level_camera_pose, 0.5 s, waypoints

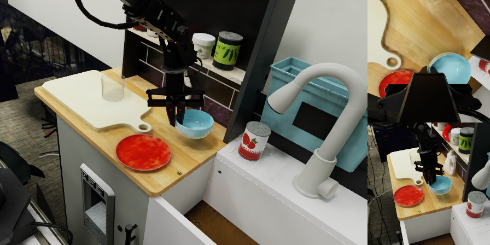R 32 282 429, 18 98 -3, 98 -18 -4, 5. Camera 331, 9 56 83, 99 -16 0
R508570357518598497598482496005

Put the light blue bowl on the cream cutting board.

R467556367514599510589483542000
